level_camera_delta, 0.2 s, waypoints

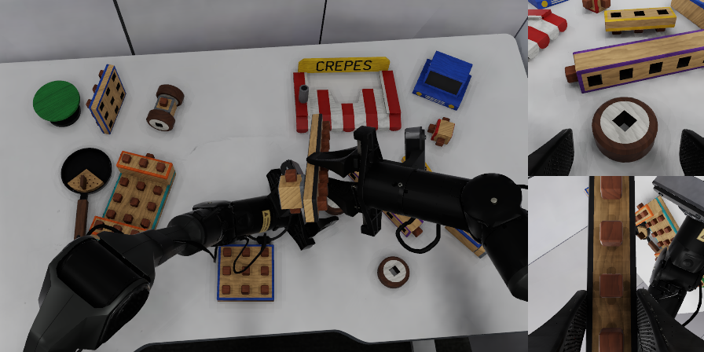R 75 664 298, -78 47 42, 14 78 -61, 31. L 100 905 348, 80 50 35, 39 1 -92, 69. Camera 940, 0 92 40, 100 0 0

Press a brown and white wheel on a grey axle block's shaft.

R500500499499500500469 L508507504500498501501
